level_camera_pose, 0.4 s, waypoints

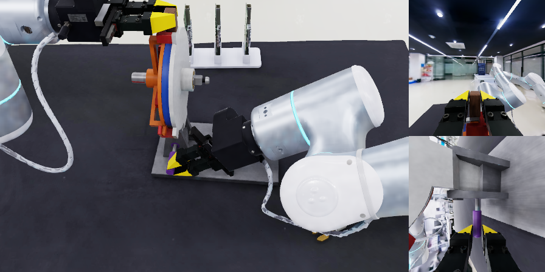R -75 625 470, -85 53 5, 52 85 -6, 16. L -68 353 559, 99 -3 -11, -11 0 -99, 18. Camera 686, -2 75 66, 100 3 0
R481656367415553505552585494016 L483588390599497489489500401018

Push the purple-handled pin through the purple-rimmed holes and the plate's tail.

R482656371415553505552585494013 L483588390599497489489501401000
